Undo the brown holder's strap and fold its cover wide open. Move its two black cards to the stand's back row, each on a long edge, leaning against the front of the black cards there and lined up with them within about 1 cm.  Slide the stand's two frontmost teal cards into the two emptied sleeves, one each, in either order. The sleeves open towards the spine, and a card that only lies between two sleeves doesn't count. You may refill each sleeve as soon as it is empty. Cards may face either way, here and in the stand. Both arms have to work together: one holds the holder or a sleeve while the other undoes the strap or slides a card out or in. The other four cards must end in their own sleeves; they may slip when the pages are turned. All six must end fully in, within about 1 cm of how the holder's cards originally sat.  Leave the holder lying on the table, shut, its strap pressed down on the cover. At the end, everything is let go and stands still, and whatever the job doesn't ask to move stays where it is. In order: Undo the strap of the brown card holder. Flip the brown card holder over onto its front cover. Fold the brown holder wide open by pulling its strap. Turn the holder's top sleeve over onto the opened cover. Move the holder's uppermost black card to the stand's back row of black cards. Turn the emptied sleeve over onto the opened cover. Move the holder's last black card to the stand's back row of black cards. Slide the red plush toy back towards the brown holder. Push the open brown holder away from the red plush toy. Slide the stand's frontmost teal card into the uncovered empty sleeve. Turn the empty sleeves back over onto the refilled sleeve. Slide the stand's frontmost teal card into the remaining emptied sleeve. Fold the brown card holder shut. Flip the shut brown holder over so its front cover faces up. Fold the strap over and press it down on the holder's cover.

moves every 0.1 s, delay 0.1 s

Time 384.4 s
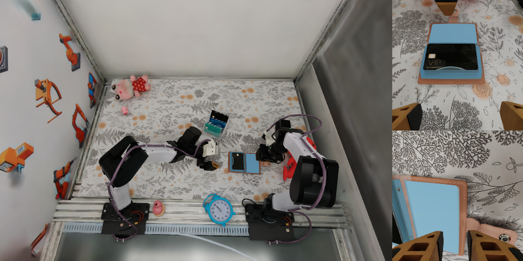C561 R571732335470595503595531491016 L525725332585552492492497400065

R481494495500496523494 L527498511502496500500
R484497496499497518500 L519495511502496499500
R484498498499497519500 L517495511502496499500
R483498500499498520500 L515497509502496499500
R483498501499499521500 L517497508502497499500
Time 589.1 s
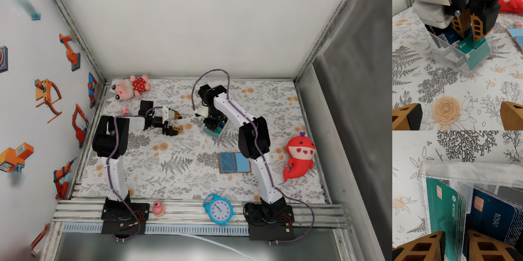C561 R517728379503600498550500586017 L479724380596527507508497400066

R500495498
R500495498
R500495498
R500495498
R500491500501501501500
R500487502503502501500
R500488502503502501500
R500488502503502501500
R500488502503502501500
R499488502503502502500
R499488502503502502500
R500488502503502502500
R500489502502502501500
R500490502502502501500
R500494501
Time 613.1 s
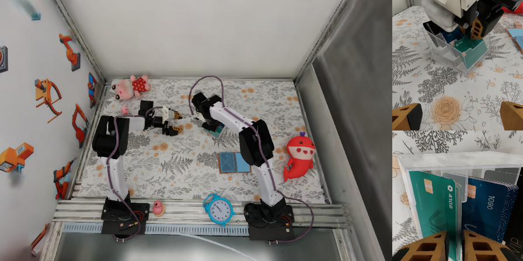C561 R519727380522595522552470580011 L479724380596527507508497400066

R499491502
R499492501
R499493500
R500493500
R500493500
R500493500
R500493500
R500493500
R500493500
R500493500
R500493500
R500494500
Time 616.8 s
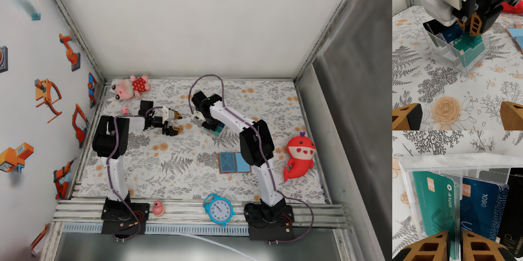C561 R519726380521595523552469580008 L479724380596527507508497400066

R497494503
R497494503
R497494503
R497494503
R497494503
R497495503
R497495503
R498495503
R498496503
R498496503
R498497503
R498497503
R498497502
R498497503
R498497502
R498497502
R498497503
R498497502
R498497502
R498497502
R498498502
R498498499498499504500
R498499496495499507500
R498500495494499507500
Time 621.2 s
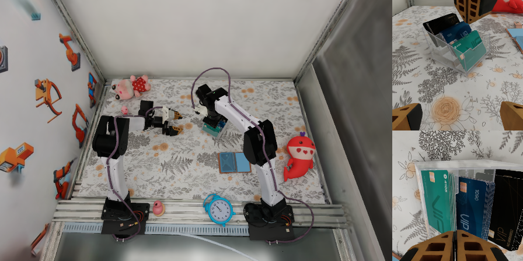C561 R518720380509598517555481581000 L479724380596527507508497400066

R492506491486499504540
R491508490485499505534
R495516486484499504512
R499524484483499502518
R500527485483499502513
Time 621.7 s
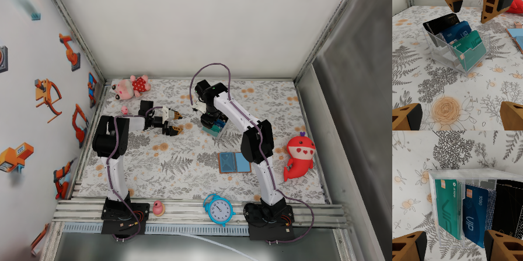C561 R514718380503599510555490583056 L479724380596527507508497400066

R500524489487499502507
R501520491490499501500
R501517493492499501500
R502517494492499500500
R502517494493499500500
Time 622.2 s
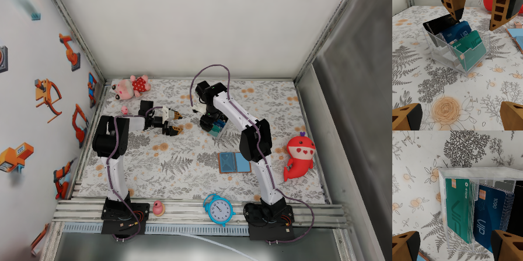C561 R513719378501600504556496583062 L479724380596527507508497400066

R503517495493499500500
R502517495493499500500
R502517495493499500500
R503517495493499500500
R503517496493499499500
R503517495493499499500
R503517496494499499500
R503517496494499499500
R503517496494500499500
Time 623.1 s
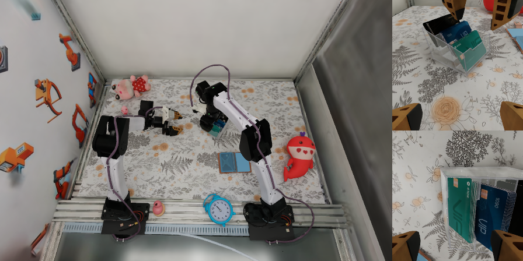C561 R513719378500600503555497583062 L479724380596527507508497400066

R503518496494499499500
R503517496494499499500
R503517496494500499500
R503518496494499499500
R503517496494499499500
R503517496494499499500
R503517496494500499500
R503517496494499499500
R503518496494499499500
R503517496494500499500
R503517496494499499500
R503517496494499499500
R503517496494500499500
R503517496494500499500
R503518496494499499500
R503517496494499499500
R503518496494499499500
R503518496494500499500
R503517496494500499500
R502517496494499499500
R503518496494499500500
R503518495493500500500
R503518495493500500500
R503518495493499500500
R503518495494499500500
R503518495494499499500
R503518495494500499500
R503518495494500499500
R503518495494500499500
R503518495494499499500
R503518495494499499500
R503517495494500500500
R503517495494500499500
R502517496494500499500
R502516496494499500500
R502516496494499500500
R502515496495499500500
R502515496495500499500
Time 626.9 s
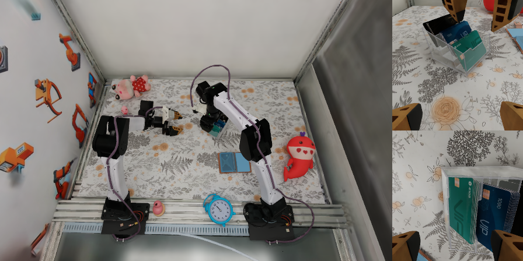C561 R513720378500600503555498583062 L479724380596527507508497400066

R502515496495500499500
R502515496495500499500
R502515496495500499500
R502515496495500499500
R502514496495500499500
R502510497496500500500
R502505498
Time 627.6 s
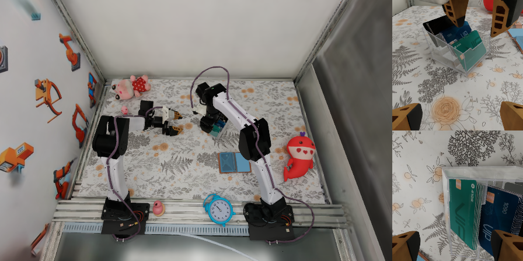C561 R513723377500600499555500583062 L479724380596527507508497400066

R501502498
R501501498
R501501497
R501501498
R501501498
R501501498
R501501498
R501501498
R501501498
R501501498
R501504498498499499500
R502510497497499498500
R502513497496499498500
R502511497497499498500
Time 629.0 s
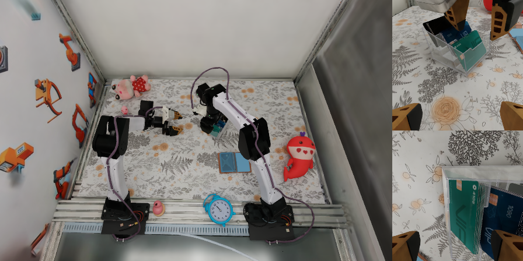C561 R514725377501600497555502583062 L479724380596527507508497400066

R501506498
R501501498
R501501498
R501501498
hold
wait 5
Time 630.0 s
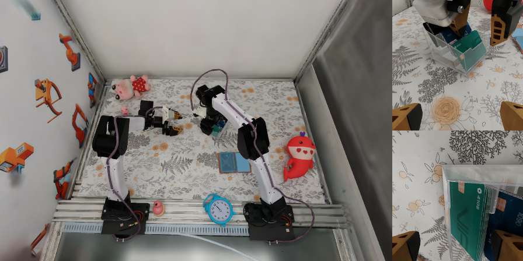C561 R514727377502600496555503584062 L479724380596527507508497400066

hold
R500499499500500500488
R500499500500500500488
R500499500500500500492
hold
hold
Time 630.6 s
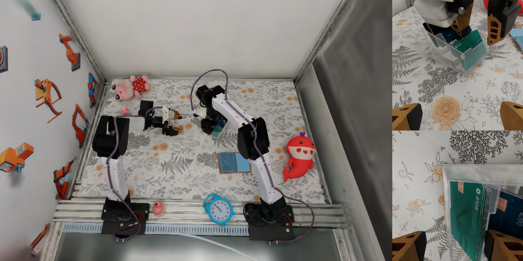C561 R514727376502600496555503584051 L479724380596527507508497400066

hold
R500499500500500500491
R500499500500500500491
R500499500500500500495
hold
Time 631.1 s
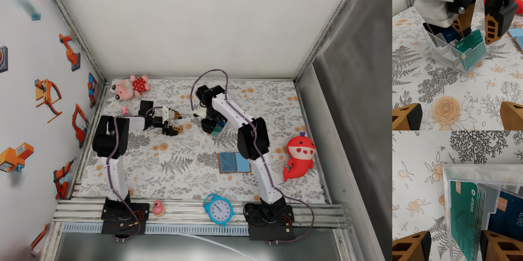C561 R514727376502600495555503584043 L479724380596527507508497400066

hold
hold
R500499501500500500491
R500499501500500500491
R499499501501500500495
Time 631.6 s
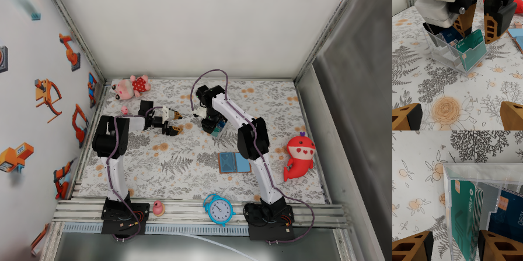C561 R514727376502600495555503584035 L479724380596527507508497400066

R499499502
R499499502
R499499502
R499499502501500501490
R499499502501500501490
R499499502501500501495
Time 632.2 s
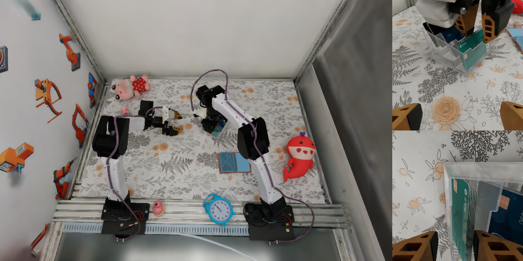C561 R514727376502600495555503584025 L479724380596527507508497400066

R499499502
R499499502
R499499502
R499499502501500501491
R499499502501500501491
R499499502501500501494
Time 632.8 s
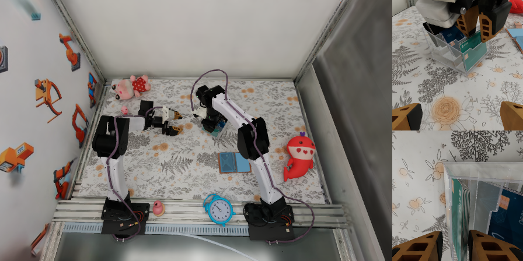C561 R514727376502600495555503584017 L479724380596527507508497400066

R499499502
R499499502
hold
hold
hold
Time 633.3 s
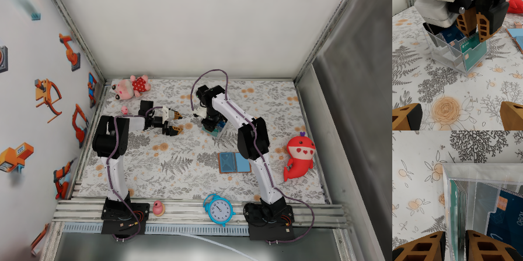C561 R514727376502600495555503584017 L479724380596527507508497400066

hold
hold
R500499499500500500495
R500499499500500500495
R500499499500500500495
hold
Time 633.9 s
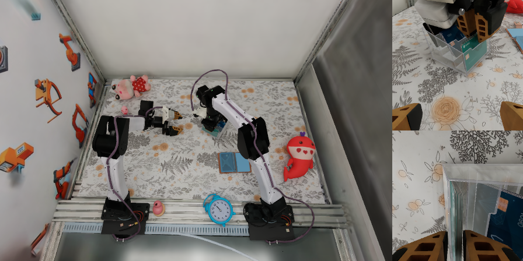C561 R514728376502600495555503584012 L479724380596527507508497400066

R499498500
R499498500
R499498500
R499498500
R499498500500500500495
R499498500500500500495
R500498500500500500495
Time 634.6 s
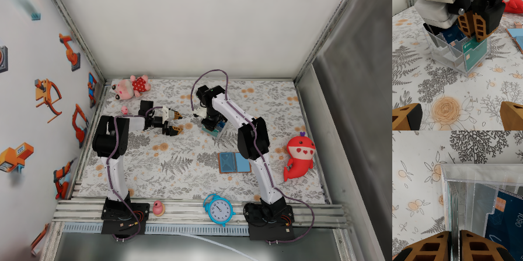C561 R514728376502600495555503584006 L479724380596527507508497400066

R500498500500500500495
R500498500500500500495
R500498500500500499509
hold
hold
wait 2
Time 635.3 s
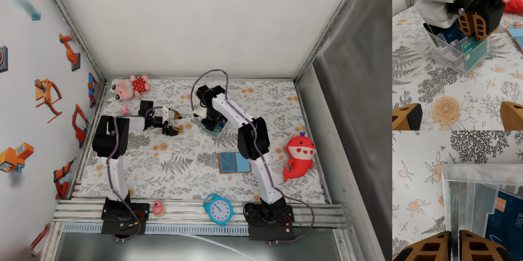C561 R514727376501600495555503584006 L479724380596527507508497400066

hold
hold
hold
hold
R501502500
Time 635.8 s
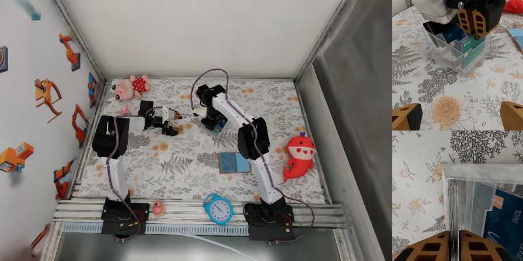C561 R514726377501600495555503584006 L479724380596527507508497400066

R501503500
R501503499
R500504499
R500504499
R502504500
R505504502500502500500
R506504503
R505504502
R505504502
R504504502
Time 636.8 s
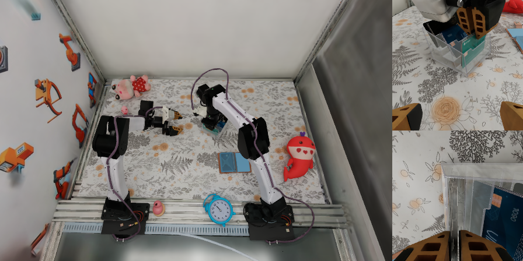C561 R514726377501600495555503583006 L479724380596527507508497400066

R504504501
R503504501
R503504501
R503504501
R503504501
R504504501
R503504501
R503504501
R503504501
R503504501
R503504501
R505505501
R506507502499502499500
R506507502
R504506502
R503506502499501500514
R502506501499501500505
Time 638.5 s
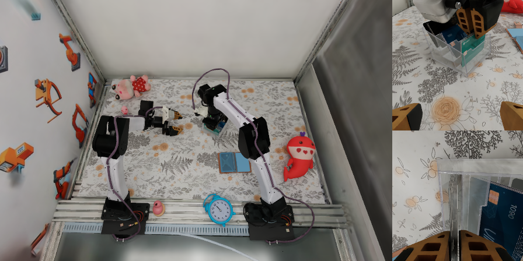C561 R516727377501600495556504583010 L479724380596527507508497400066

R502506501
R502506501500501499495
R502506501
R502506501
R502506501
R502506501
R502506501
R505504503
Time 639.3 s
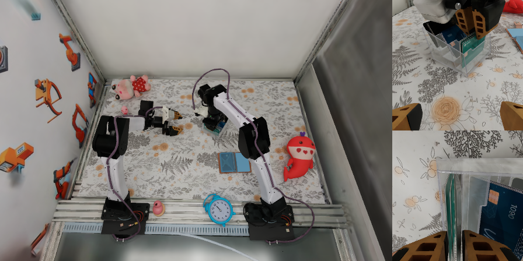C561 R516727377502600494556504583011 L479724380596527507508497400066

R507503505500502500500
R507503506
R507502506500503500500
R507502505
R505502505500502500505
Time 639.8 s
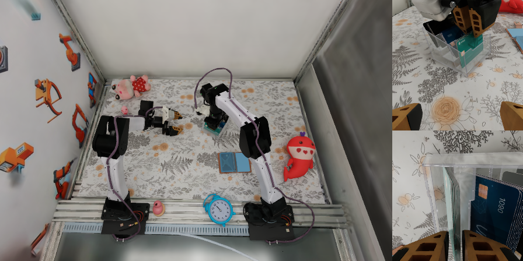C561 R518727378501600494558504581011 L479724380596527507508497400066

R504502504500502500505
R503502503
R501502502
R501502502
R500502502
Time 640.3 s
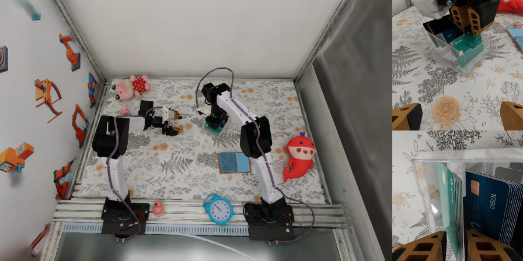C561 R519727379501600494559504581015 L479724380596527507508497400066

R500502502
R500502502
R500502502
R500502502
R500501502
R500500502
R500499502
R500499502
hold
R501499503501501501500
R502499505
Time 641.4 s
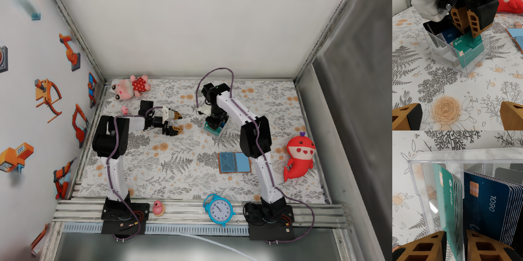C561 R520728379502600494559504580015 L479724380596527507508497400066

R500499507503501502500
R497499508504500502500
R495499508504500502500
R494499509505500503500
R495499508504500502500
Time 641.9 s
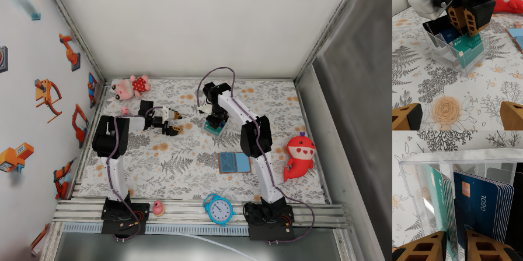C561 R520728380501600496560503580015 L479724380596527507508497400066

R495499507504500502500
R496499505503500502500
R496499504503500502500
R497499504
R497499503
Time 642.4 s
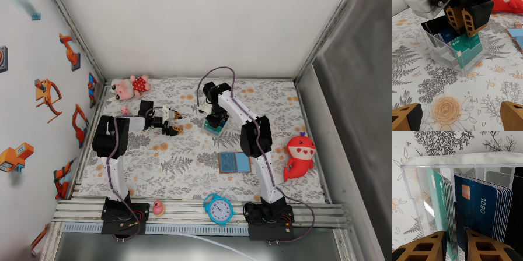C561 R520728381500600497560502580015 L479724380596527507508497400066

R497499503
R498499502
R498499502
R497499502
R498499502
R498499502
R498499502
R498499502
R498499502
R498499502
R498498502
R499496501500500500500
R500495500
R499495501
R501497498
R501497498
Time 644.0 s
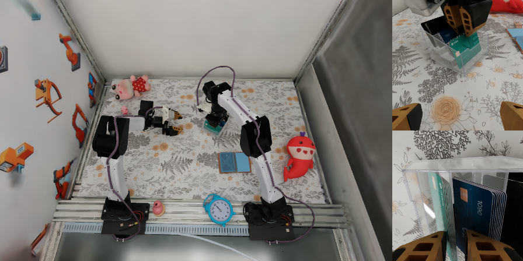C561 R519727382499600498560502580015 L479724380596527507508497400066

R501497498
R501497498
R501497498
R501497498
R501497498
R501498498
R501498498
R501499498
R501499498
R501499498
R501499498
R501499498
R501499498
R501499498
R501499498
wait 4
R498499497
R495499496
R493499495
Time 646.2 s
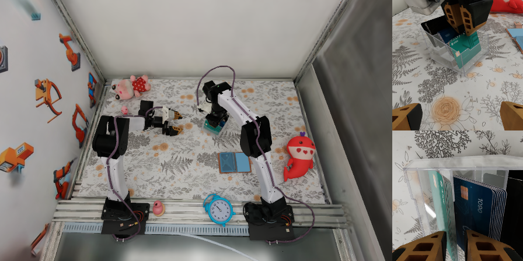C561 R519727382500600498560502580015 L479724380596527507508497400066

R491499494
R491499494
R489499493
R487499492
R486499492
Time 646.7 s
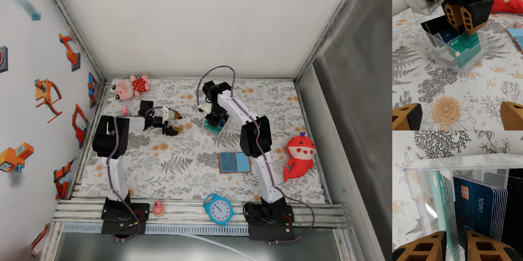C561 R519727381500600497562502579015 L479724380596527507508497400066

R487499492
R487499492
R488499493
R488499492
R489499493
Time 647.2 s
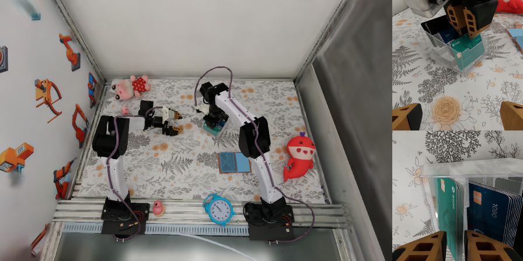C561 R516727380500600497562502579015 L479724380596527507508497400066

R489499493
R490499494
R491499494
R492499495
R492499495
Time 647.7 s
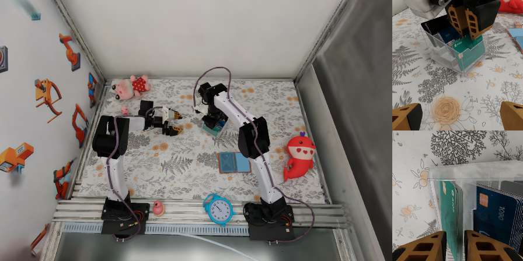C561 R515727380500600497562502578015 L479724380596527507508497400066

R493499495
R493499495
R493499495
R493499495
R493499495
R494499496
R496499497
R499499499
hold
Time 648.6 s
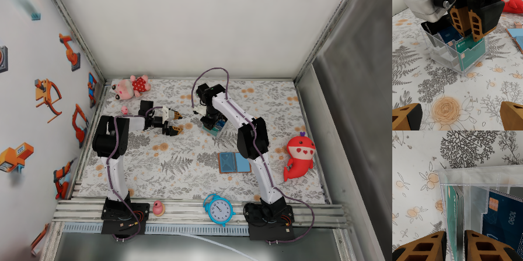C561 R513727379500600497561502580015 L479724380596527507508497400066

hold
R501499500500500500496
hold
R502499501500500500495
R502499501
R502499501
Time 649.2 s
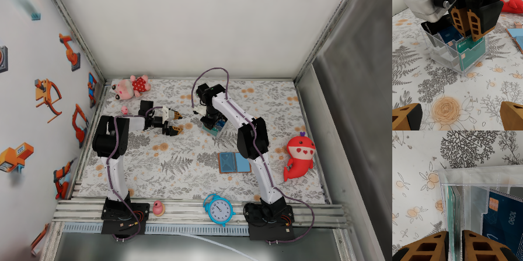C561 R513727379500600497561502580009 L479724380596527507508497400066

R502499501
R502499501
R502499501
R502499501
R502499501
R502499501
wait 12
R501500501
R502500502
R503500502
R504500503
R505500504
R506500504
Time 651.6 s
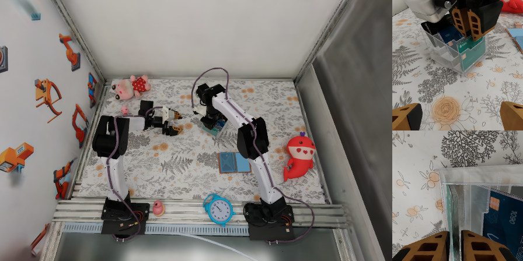C561 R514727378500600497560502580009 L479724380596527507508497400066

R505500504
R504500503
R503500502
R503500502
R503500502
R503500502
R503499502
R503500502
R502500502
R502500502
R502500502
R502500502
R502500502
R501500501
hold
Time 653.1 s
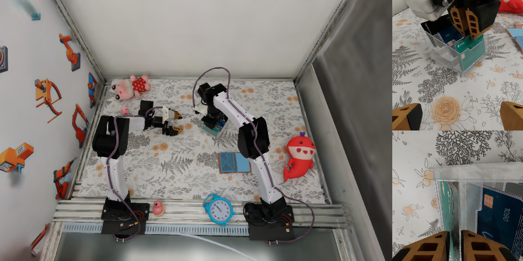C561 R515727379500600497560502580009 L479724380596527507508497400066

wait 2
R498500500
R497500499
R495500498
R494500497
R494500497
R495500498
R496500498
R496500498
R496500498
R496500498
R496500498
R496500498
R496500498
R496500498
R497500499
hold
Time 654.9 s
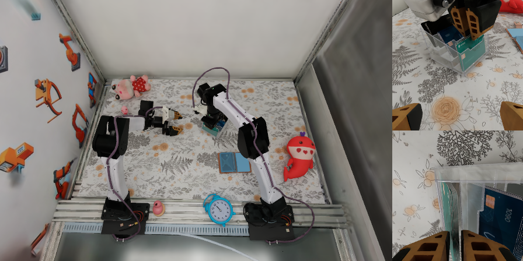C561 R514727379500600497560502580009 L479724380596527507508497400066

hold
R500500501500500500495
R500500501500500500495
R500500501500500500495
R500500501500500500495
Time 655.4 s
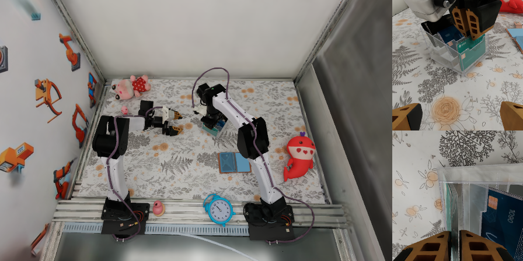C561 R514727379500600497560502580006 L479724380596527507508497400066

R501500501500500500495
R500500501500500500507
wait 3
R500498501
R500496500
R500494500
R500495500
R500496500
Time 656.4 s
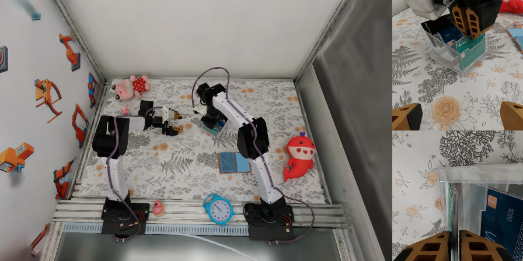C561 R514726379500600497560502580006 L479724380596527507508497400066

R500497500
R500498500
R500498500
hold
hold
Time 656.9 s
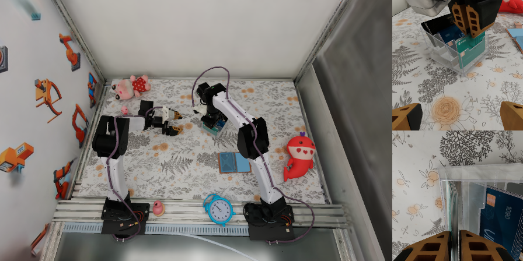C561 R514725379500600497560502580006 L479724380596527507508497400066

R501499500502499499500
R501498500503499497500
R502498500505498496500
R502497501507498496500
R503496502508498496500
R502494503509498496500
R503493503509498496500
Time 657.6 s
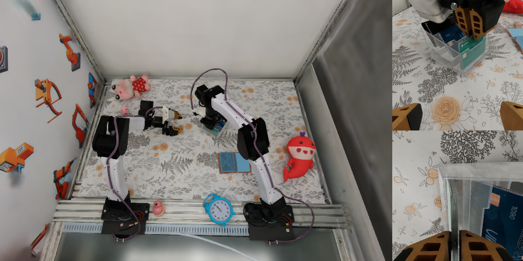C561 R514726378505600501558497581006 L479724380596527507508497400066

R503493504509498496500
R504493504509499496500
R503493504509499496500
R504493504510499496500
R503493504510498496500
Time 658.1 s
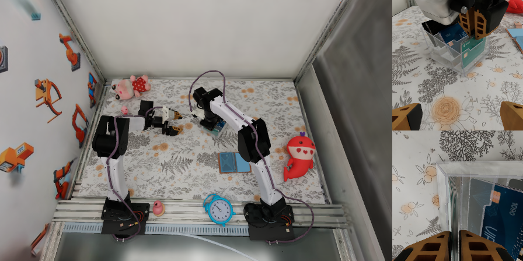C561 R514726377509599507556489582006 L479724380596527507508497400066

R503493503510498496500
R502493504510498496500
R502494504510498496500
R502494504510498496500
R502494504509499497500
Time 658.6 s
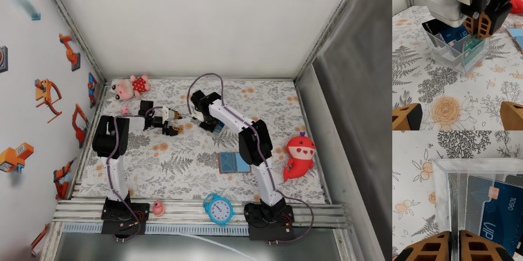C561 R515726376514598514553480583006 L479724380596527507508497400066

R501493504507500499500
R501493505506500500500
R501493505505500500500
R501493505505500500500
R501493505505500500500
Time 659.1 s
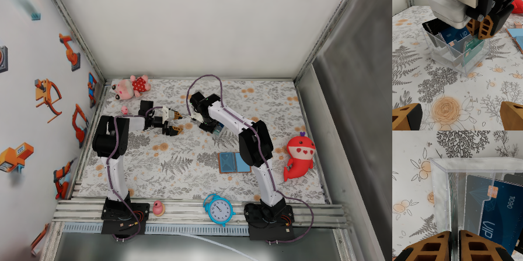C561 R515726376516597516552478582006 L479724380596527507508497400066

R501493505505500500500
R501493505505500500500
R501493505505500500500
R501494505505500500500
R500494504504500500500
R500494503503500501500
R500495503
R499495502
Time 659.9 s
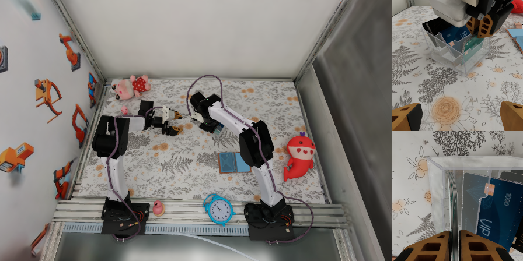C561 R515725376516597518552476582006 L479724380596527507508497400066

R499495502
R499495502
R500496502
R500496502
R500496502
R500495502
R500495502
R500496502
R500497502
R500497502
R500497501
R500498501
R500497502
R500497502
R500497502
R500497501
R500497502
R500498501
R500498500501499500500
R500499499500498499500
R501499498
